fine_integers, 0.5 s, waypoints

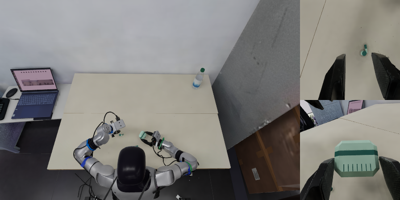R 277 -40 73, 45 89 -12, 86 -46 -21, 53. L 305 125 141, 40 -33 -86, -88 -39 -26, 31. Camera -101 -49 1150, 52 -3 -85, -2 -100 2
27651,-3971,7262,-17028,-8121,-13212,5342,30469,12520,14095,24436,-17114,8251,3130

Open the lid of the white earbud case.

28366,-1069,8658,-13978,-9572,-13180,1247,29507,6221,15988,23043,-19164,4977,3022
